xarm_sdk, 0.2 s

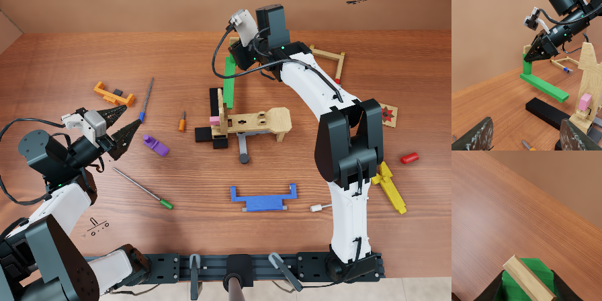R 588 -3 125, 59 51 -63, 66 -75 1, 30. L 337 249 204, 70 -71 -6, -71 -70 -2, 50. Camera 62 30 787, 31 0 -95, -1 -100 0
right.set_servo_cartesian([588.0, -3.0, 125.4, 178.9, -51.2, 42.1])
right.set_gripper_position(267)
left.set_servo_cartesian([337.4, 248.9, 204.3, -163.9, -86.4, -61.4])
left.set_gripper_position(446)

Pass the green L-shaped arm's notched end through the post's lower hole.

right.set_servo_cartesian([582.3, 26.3, 117.4, 179.2, -51.9, 47.0])
right.set_gripper_position(167)
left.set_servo_cartesian([337.4, 248.8, 204.3, -164.8, -86.4, -60.5])
left.set_gripper_position(448)
